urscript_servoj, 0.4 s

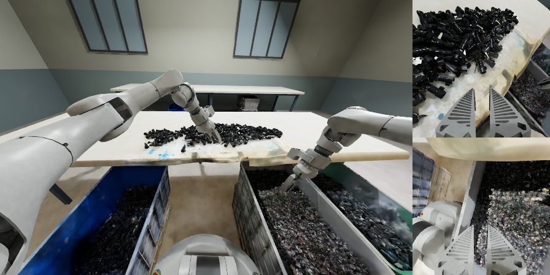R joints 51 -79 -109 -94 70 -79 38, 411 -395 -62, -6 27 -96, 31 -91 -27, 31. L joints -34 24 67 -65 -107 77 15, 625 -41 78, 22 -49 -84, -60 -75 28, 36. Base. Camera 38 23 463, 85 0 -52, 2 -100 3
servoj([0.8945, -1.3714, -1.9000, -1.6329, 1.2159, -1.3850, 0.6554]) # right
rq_move(190) # right
servoj([-0.6015, 0.4258, 1.1623, -1.1289, -1.8601, 1.3515, 0.2637]) # left
rq_move(179) # left
set_base([0.000, 0.000, 0.0000])

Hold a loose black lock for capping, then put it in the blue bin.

rq_move(191) # right
servoj([-0.5891, 0.2047, 1.1898, -0.9932, -1.9435, 1.2008, 0.6248]) # left
